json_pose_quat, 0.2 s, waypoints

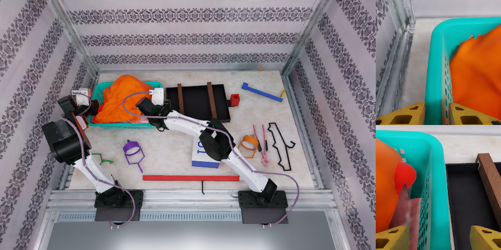R 449 147 105, 87 1 -50, 1 -100 0, 46. L 453 486 108, 89 -1 -46, -1 -100 1, 16. Camera -164 -4 945, 50 2 -87, 0 -100 -2
{"right": {"position": [0.449, 0.147, 0.105], "rotation": [0.000, -0.865, -0.005, -0.502], "gripper": 0.046}, "left": {"position": [0.453, 0.486, 0.108], "rotation": [0.007, 0.856, -0.002, 0.518], "gripper": 0.016}}

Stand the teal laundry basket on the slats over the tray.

{"right": {"position": [0.452, 0.150, 0.096], "rotation": [0.003, -0.867, -0.014, -0.497], "gripper": 0.001}, "left": {"position": [0.438, 0.482, 0.102], "rotation": [0.008, 0.866, -0.015, 0.500], "gripper": 0.000}}
